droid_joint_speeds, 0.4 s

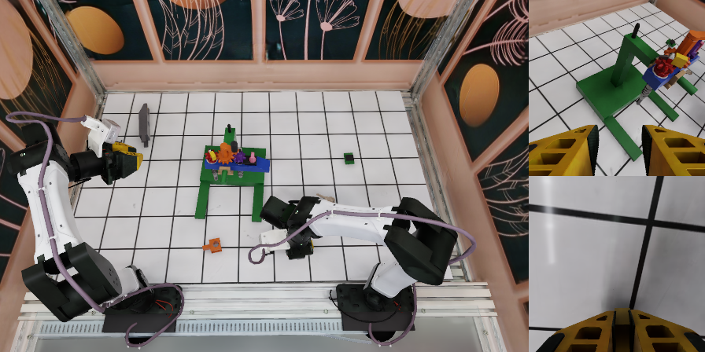R joints 59 89 48 -47 2 -41, 135 -99 34, 5 1 -100, 99 15 5, 9. L joints 28 74 72 -70 60 53, 281 290 283, 54 -70 -47, -68 -69 25, 29. Camera -167 -5 967, 49 -1 -87, -1 -100 1

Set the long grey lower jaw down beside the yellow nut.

[-0.01, 0.00, -0.01, 0.02, -0.01, -0.02, 1.00, 0.00, 0.00, 0.00, 0.00, 0.00, 0.00, 0.69]
